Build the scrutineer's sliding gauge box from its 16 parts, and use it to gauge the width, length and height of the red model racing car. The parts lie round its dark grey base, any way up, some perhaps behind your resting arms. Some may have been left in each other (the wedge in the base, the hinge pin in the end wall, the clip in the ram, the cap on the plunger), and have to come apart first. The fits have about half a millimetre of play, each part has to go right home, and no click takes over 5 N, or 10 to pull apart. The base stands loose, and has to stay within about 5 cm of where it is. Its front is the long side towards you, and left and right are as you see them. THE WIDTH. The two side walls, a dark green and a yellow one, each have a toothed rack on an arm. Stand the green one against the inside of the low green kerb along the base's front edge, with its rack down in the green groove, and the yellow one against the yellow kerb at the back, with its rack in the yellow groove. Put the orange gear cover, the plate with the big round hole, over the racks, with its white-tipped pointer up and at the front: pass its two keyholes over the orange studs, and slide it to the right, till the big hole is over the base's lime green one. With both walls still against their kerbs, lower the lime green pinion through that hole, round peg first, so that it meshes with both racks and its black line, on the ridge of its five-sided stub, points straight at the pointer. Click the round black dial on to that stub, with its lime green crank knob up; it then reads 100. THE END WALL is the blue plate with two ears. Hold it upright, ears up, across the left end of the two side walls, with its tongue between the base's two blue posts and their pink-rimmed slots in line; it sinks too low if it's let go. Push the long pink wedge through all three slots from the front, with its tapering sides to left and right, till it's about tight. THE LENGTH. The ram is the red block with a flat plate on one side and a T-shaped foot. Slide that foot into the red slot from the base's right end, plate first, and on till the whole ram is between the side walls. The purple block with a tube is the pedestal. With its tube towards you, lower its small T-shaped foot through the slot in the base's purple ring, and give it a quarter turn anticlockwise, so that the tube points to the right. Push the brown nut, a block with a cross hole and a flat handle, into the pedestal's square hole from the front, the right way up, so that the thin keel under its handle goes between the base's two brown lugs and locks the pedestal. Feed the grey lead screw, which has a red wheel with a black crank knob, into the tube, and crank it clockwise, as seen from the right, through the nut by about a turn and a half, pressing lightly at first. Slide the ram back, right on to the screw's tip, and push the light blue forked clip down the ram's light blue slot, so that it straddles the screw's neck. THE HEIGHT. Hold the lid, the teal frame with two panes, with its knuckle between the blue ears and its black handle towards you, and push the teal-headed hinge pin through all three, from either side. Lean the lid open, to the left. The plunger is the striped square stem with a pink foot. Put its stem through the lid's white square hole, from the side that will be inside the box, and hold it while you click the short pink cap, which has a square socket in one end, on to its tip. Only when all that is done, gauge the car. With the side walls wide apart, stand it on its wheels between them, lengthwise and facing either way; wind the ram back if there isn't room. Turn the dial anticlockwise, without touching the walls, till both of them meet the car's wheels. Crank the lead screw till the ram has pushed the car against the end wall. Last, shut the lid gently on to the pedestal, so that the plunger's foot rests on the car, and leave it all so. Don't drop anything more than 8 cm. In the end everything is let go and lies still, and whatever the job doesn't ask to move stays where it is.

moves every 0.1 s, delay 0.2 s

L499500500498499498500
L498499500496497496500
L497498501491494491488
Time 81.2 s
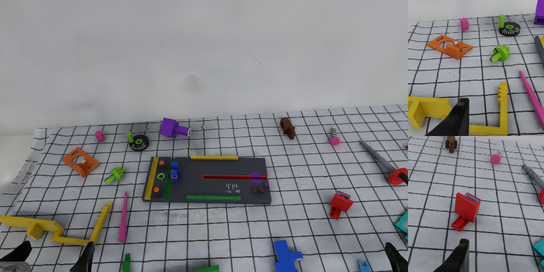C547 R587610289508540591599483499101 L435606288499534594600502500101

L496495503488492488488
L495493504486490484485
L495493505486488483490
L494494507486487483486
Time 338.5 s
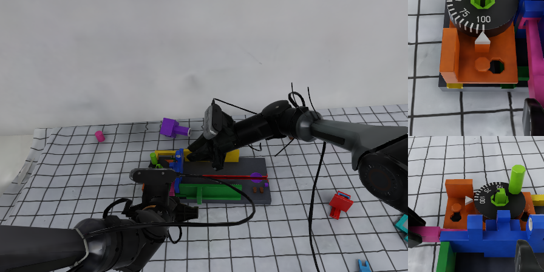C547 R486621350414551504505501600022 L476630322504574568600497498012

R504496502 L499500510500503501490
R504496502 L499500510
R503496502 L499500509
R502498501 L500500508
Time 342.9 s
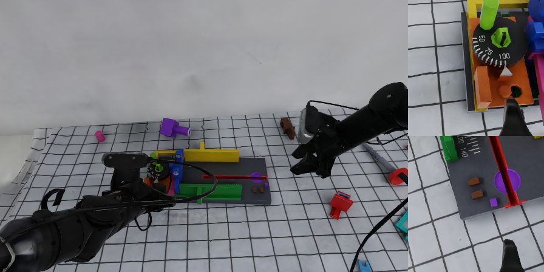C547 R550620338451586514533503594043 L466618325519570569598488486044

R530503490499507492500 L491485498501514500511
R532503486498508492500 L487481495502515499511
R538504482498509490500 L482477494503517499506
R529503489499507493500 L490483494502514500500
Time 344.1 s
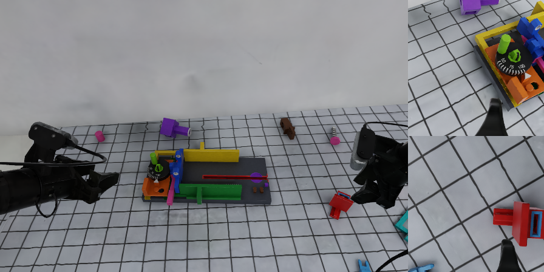C547 R578622320475596513549501587043 L445598319544563564586492450059

R507501501501503498500 L499492487501509501500
R505501502501503498500 L501494488501508501500
R504501503502503499500 L501495489501507501500
R503501504502502499500 L502496489501506501500
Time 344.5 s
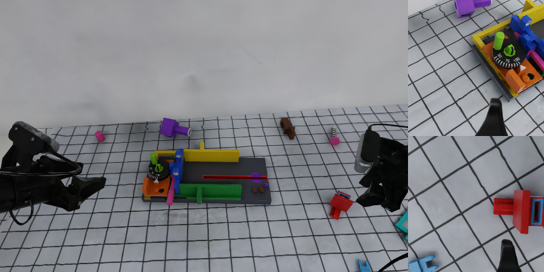C547 R580622320477596513550500587043 L442595316546562563583494445059

R502501505 L502496489501506501500
R502501505 L502495489501506501500
R502501505 L502496490501506500500
R502501504 L504497492500505500500
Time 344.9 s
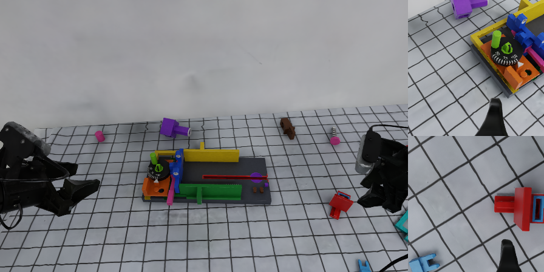C547 R580622320477596514551500586043 L441593313547562563581497442059

R501501503 L505499494500504500500
L506500495500503500500
L506500496500503499500
L505501496499503499500
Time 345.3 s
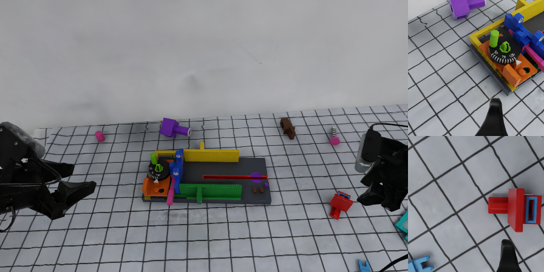C547 R580622321478596515551498586043 L441593313548562563581498441059

L505501496499503499500
L505501496
L503501497
L502501498
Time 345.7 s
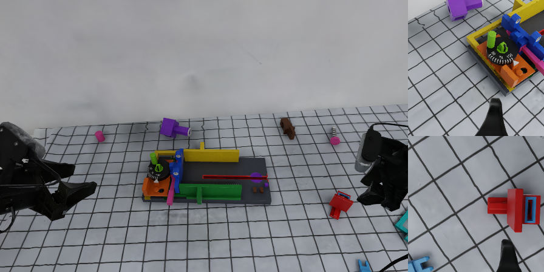C547 R580622321478596515551498586043 L441592312549561562579497439059

hold
hold
hold
R498504501
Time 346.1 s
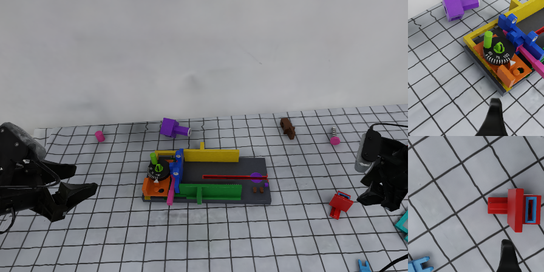C547 R580622321478596515552498586043 L442593312550561561579497439059

R497508502
R495518503
R493526504499500500500
R491531505
R490532507
R491527506
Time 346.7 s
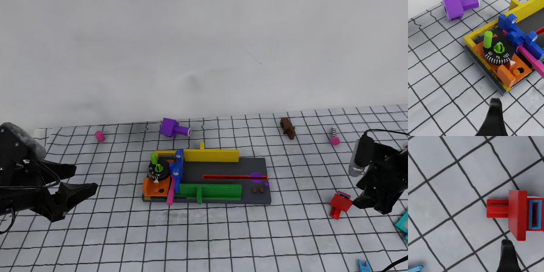C547 R580630322479597514552499585043 L442593312550561561579497439059

R491523505
R493514504
R495509502
R496504501
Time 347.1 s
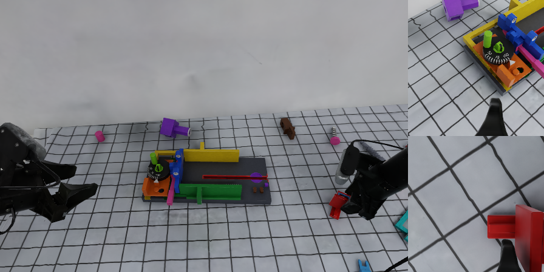C547 R578638323479597514553499585043 L442593312550562561579497439059

R497502500
R497501499
R497500499
R497500499499499500460
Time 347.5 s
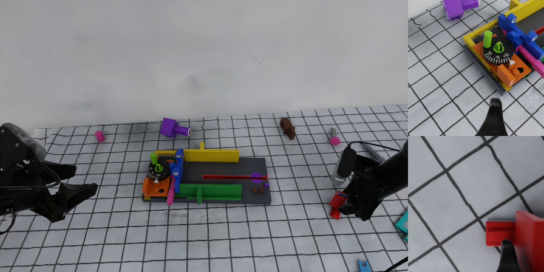C547 R577639324479597514553499585043 L442593312550562561579497439059

R497500499499500500460
R497500499500500501471
R498500500500500500475
R499500499500500500475
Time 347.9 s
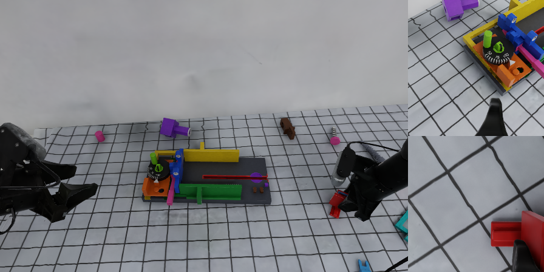C547 R577639324479597514553499585026 L442593312550562561579497439059

R499500499500500500475
R500495499
R500489499
R500480499
R501472500
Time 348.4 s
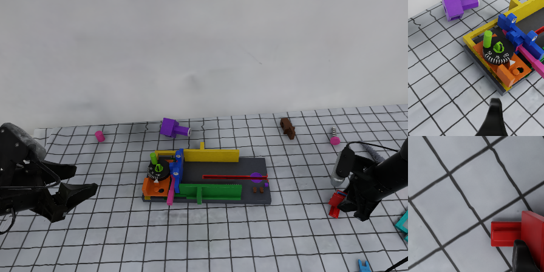C547 R577638324478597515553499585026 L442593312550562561579497439059

R501477500
R501485501
R501492501
R501494501
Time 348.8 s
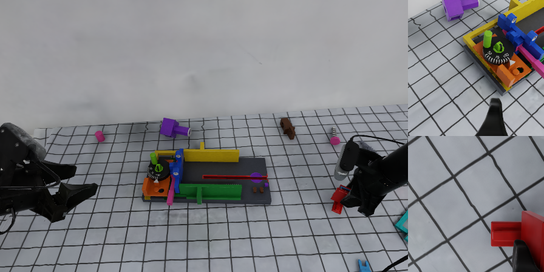C547 R577633323479597514553499585026 L442593312550562561579497439059

R501494501
R501494501
R501495502
R501497501
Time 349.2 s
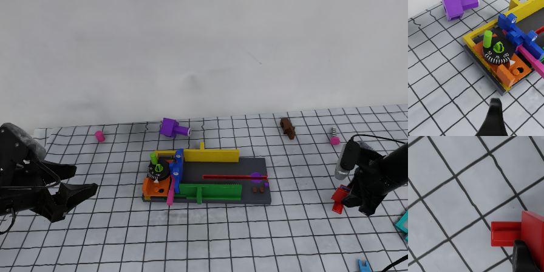C547 R576632323478597515553499585026 L442593312550562561579497439059

hold
hold
hold
hold
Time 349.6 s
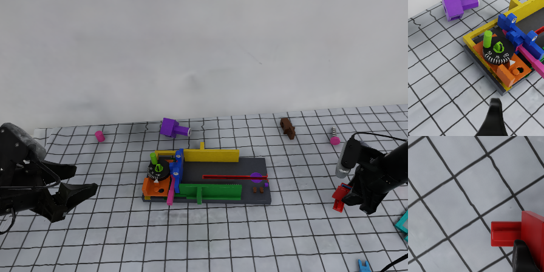C547 R577632324479597515553499585026 L442593312550562561579497439059

R498501502498503500490
R496501504498506499490
R492502507496513499490
R488504509495519498490
R485504511495524498490
R483504513495526497490
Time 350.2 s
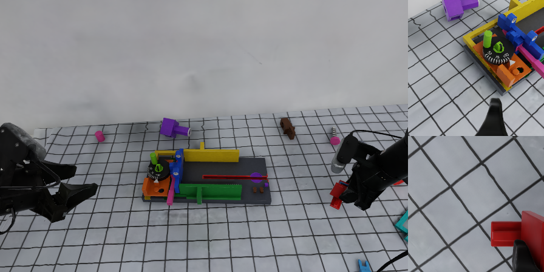C547 R574631326482597514562500579026 L442593312550562561579497439059

R482503514497526498490
R482503514498526498490
R481503514499526498490
R480502515500526498490
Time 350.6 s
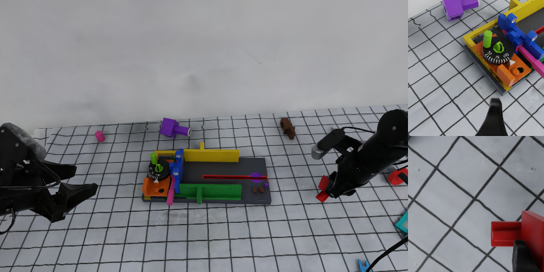C547 R568631329490599514583501555026 L442593312550562561579497439059

R478501516502526499490
R477501515503526500490
R475500515504526501490
R473500516506526502490
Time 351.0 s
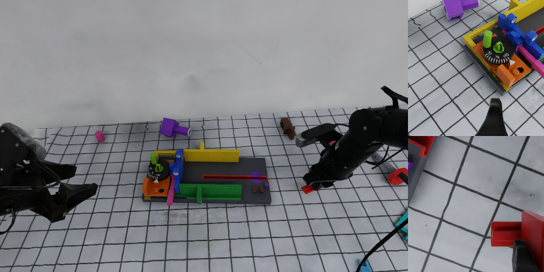C547 R561631333497599517596498529026 L442593312550562561579497439059

R473500516507524502490
R475501515507521503490
R480501512505515503490
R485505509504510502490
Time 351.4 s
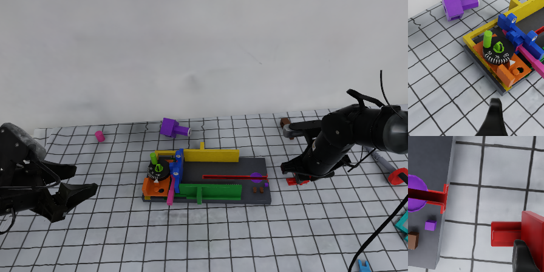C547 R554630336501598522600498506026 L442593312550562561579497439059

R488508507503505501490
R489510506503503501490
R490510506502502501490
R491508506
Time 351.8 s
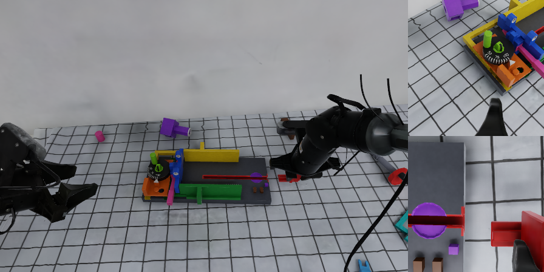C547 R550632338502597524600498496026 L442593312550562561579497439059

R492509506
R492509506
R493508505
R495506505
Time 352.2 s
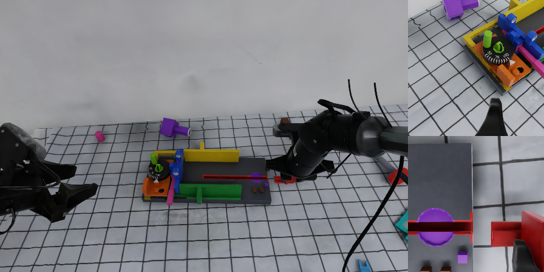C547 R548634338503597524600499494026 L442593312550562561579497439059

R496504505
R497503504
R497503504
R497503504
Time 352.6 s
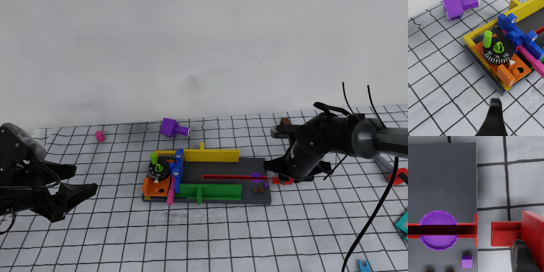C547 R547635338503597524600499494026 L442593312550562561579497439059

R497503504
R498502503
R498501502
hold
hold
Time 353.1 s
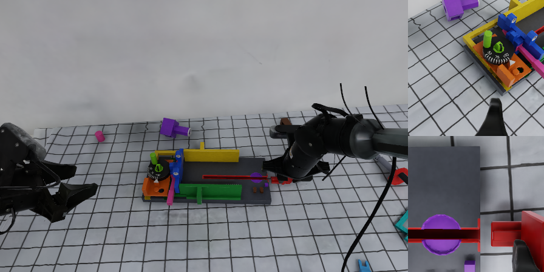C547 R547636339502597525600499495026 L442593312550562561579497439059

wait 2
R500499501501500501490
R499499501
R497500500
R495500499
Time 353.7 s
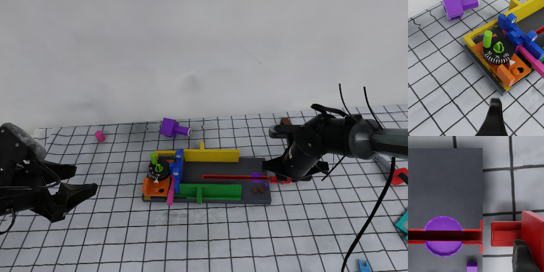C547 R546636340501597526600500495026 L442593312550562561579497439059

R493500499
R491500499
R494500499
R495500499
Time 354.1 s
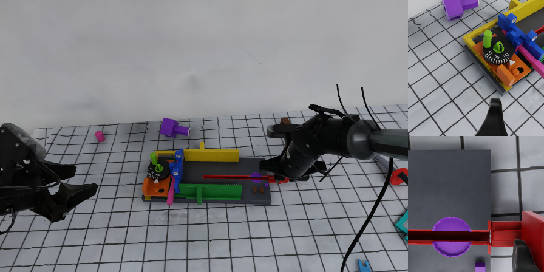C547 R544636339501596526600500495026 L442593312550562561579497439059

R495499500
R497500500
hold
hold
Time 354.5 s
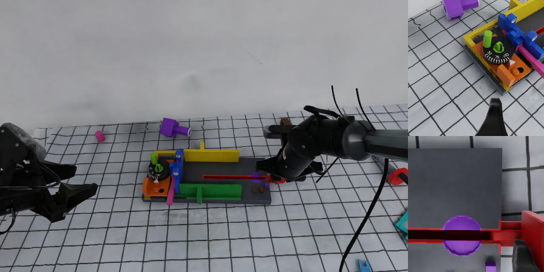C547 R543636339501596526600500496026 L442593312550562561579497439059

hold
hold
hold
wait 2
R499500500
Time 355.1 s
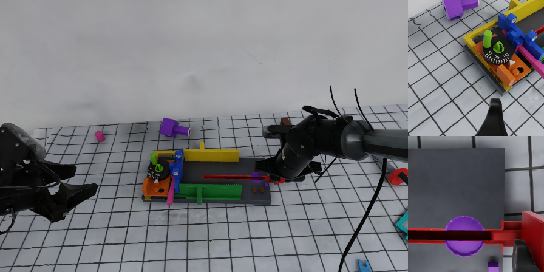C547 R543636339501597526600500495026 L442593312550562561579497439059

R498500500
R494500500
R491500500
R492500500
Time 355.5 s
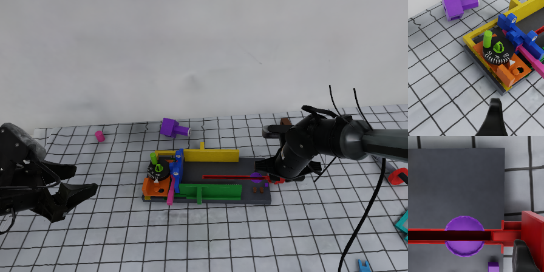C547 R542636340501597526600500495026 L442593312550562561579497439059

R492500500500499501490
R492500500
R492500500
R492499500
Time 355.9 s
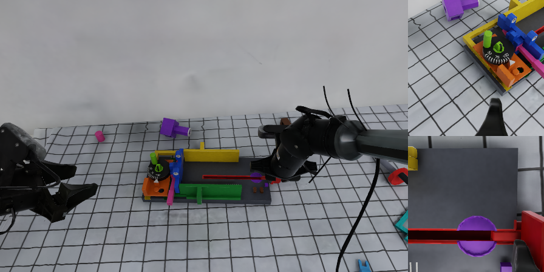C547 R539636340501597526600500496026 L442593312550562561579497439059

R493499500
R494500500
R497500500
hold
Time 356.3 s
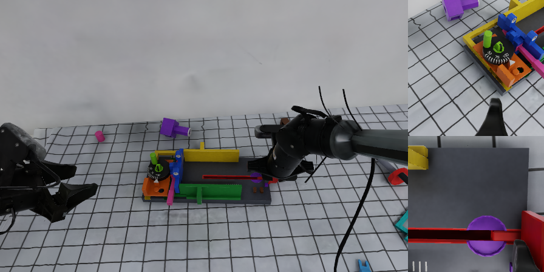C547 R538636340501597526600500496026 L442593312550562561579497439059

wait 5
R499500500500500500514
R499500500500500500508
R499500500500500500506
hold
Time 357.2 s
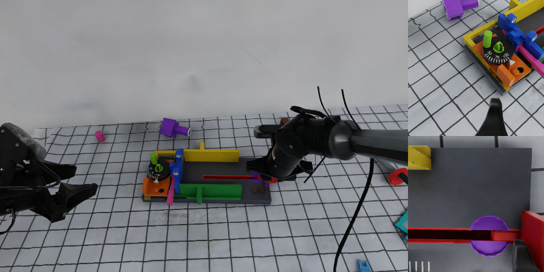C547 R538635340501596526600500496034 L442593312550562561579497439059

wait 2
R498501499
R496501499
R492500500
R491500500
R492500499499500498500
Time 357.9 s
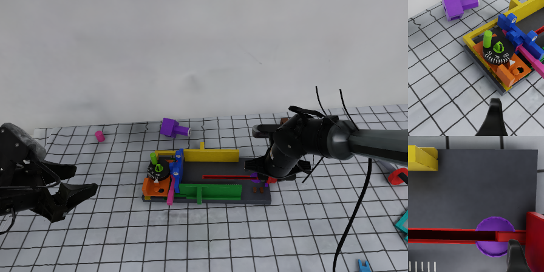C547 R536635340500596527600501496034 L442593312550562561579497439059

R493501498
R497501499
R497501499
R497500499
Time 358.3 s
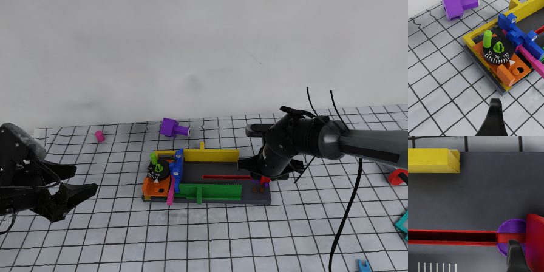C547 R532635340500596527600501496034 L442593312550562561579497439059

R497500499
hold
hold
R503500500
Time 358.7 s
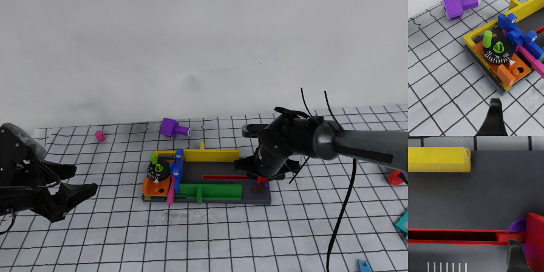C547 R530635340500596527600501496034 L442593312550562561579497439059

R503500500
R503500500
hold
hold
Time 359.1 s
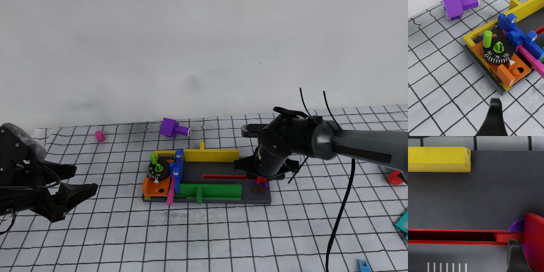C547 R531635340501596526600500497034 L442593312550562561579497439059

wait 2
R496500500
R492500500
R482500500
R475500500
